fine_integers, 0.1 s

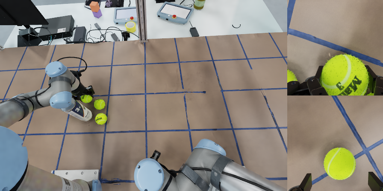R 137 -18 86, 0 0 -100, -85 52 0, 87. L 524 363 31, 0 0 -100, 36 -93 0, 64. Camera 183 -28 784, 41 4 -91, -2 -100 -6
13717,-1758,8566,15362,-27354,1,8738,52368,36338,3096,-30859,-5727,48,6433

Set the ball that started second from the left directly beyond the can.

13570,-1995,8236,15346,-27407,-18,8760,52368,36259,2789,-30854,-5694,48,2406
